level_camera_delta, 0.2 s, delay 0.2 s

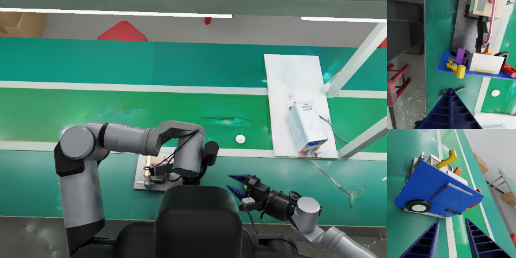R 147 1004 239, -81 36 46, 12 -67 73, 40. L 4 910 232, -3 100 0, -10 -1 99, 0. Camera 1227, 1 91 41, 100 -1 0

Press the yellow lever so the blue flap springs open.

R502498499500500500501 L500500500
